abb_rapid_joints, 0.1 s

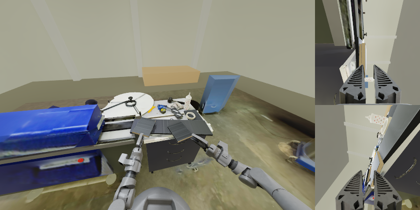R joints -58 -40 -6 -60 82 -36 63, 496 -244 87, 70 71 3, 18 -14 -97, 43. L joints 84 3 11 -98 -90 -7 -27, 490 151 83, 100 -8 0, 0 0 100, 37. Base. Camera 55 23 682, 82 2 -57, 3 -100 1
T_ROB_R: MoveAbsJ [-57.5,-39.9,-5.9,-60.0,81.5,-36.5,63.3], vmax, fine, tool0;
T_ROB_R: g_MoveTo 42.9;
T_ROB_L: MoveAbsJ [84.5,3.3,11.0,-97.9,-89.8,-7.1,-26.7], vmax, fine, tool0;
T_ROB_L: g_MoveTo 37.2;
Set_base [0.0,0.0,0.0];

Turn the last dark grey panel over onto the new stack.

T_ROB_R: MoveAbsJ [-52.7,-37.6,-7.8,-50.3,78.4,-41.3,68.0], vmax, fine, tool0;
T_ROB_R: g_MoveTo 43.1;
T_ROB_L: g_MoveTo 37.5;
